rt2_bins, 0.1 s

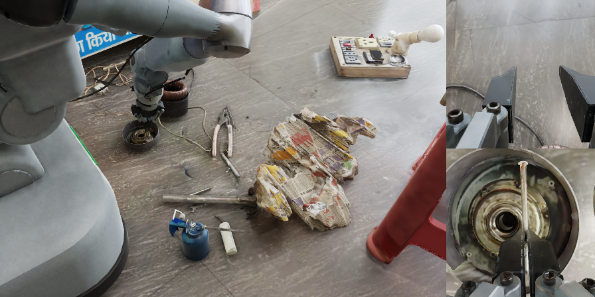R 258 120 43, -4 25 -97, 96 -26 -11, 3. L 479 216 212, 77 -4 -64, -5 -100 0, 31. Camera -138 -844 1008, 40 57 -72, 81 -58 -1

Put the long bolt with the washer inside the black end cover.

0 128 128 126 128 128 128 255 128 128 128 128 128 128 180
